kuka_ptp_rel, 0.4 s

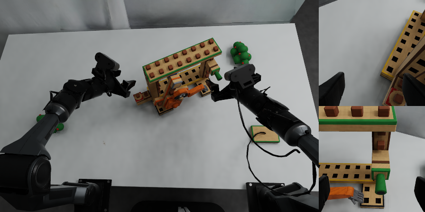R joints 17 80 -38 -50 -11 45, 363 -152 201, 76 41 -50, 45 -89 -5, 99. L joints -3 90 -50 -62 29 84, 386 183 165, 55 -49 -67, -62 -78 7, 66. Camera -2 -2 869, 37 8 -93, 2 -100 -8

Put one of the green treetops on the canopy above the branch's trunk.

R: PTP_REL {A1 -8.63, A2 -0.13, A3 1.98, A4 4.05, A5 -7.60, A6 -9.47}
R: GRIP(99.7)
L: PTP_REL {A1 0.61, A2 -1.05, A3 2.34, A4 -2.32, A5 -5.00, A6 -2.98}
L: GRIP(99.4)
